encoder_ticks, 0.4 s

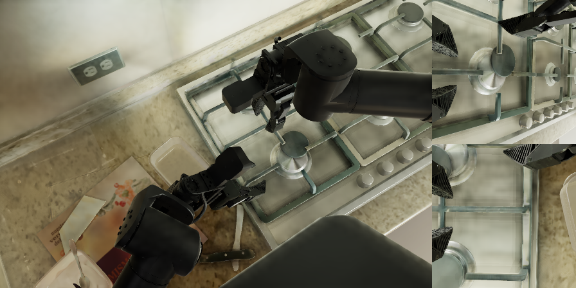R joints -43 -56 60 -116 21 53 81, 404 -264 71, 0 5 -100, 100 -1 0, 41. L joints -21 17 -56 -115 -5 51 -45, 295 -177 60, 0 -76 -65, -100 1 -1, 41. Camera 149 19 814, 32 -19 -93, -50 -87 0
1556,1410,2728,723,2290,2656,2975,41,1813,2245,1408,743,1988,2632,1538,41

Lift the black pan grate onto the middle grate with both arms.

1572,1413,2727,736,2285,2644,2953,40,1816,2243,1405,763,1989,2611,1543,40
